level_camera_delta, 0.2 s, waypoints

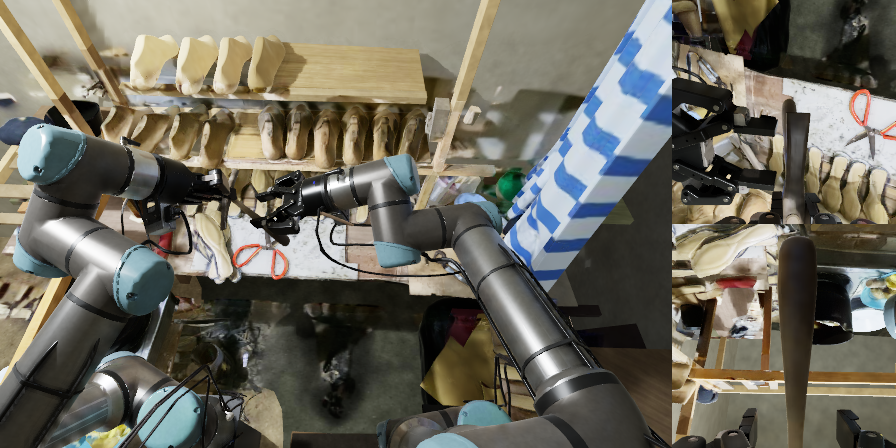R -167 635 462, -92 39 4, -4 -1 -100, 59. L -220 585 462, 47 79 40, -87 50 4, 18. Camera 1047, -1 83 56, 100 1 0

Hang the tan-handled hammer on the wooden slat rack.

R516490499500500500501 L500500500500500500482
